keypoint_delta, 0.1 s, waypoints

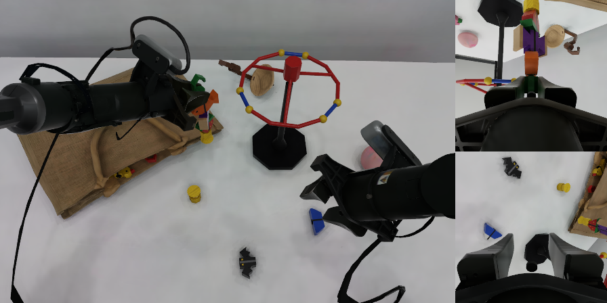R 125 503 233, -43 85 31, -68 -53 50, 41. L -62 491 435, 69 48 53, -61 1 79, 18. Camera 698, -2 84 54, 100 2 0

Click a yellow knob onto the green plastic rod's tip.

R500501500503502498497498502 L514513498531499461505500484
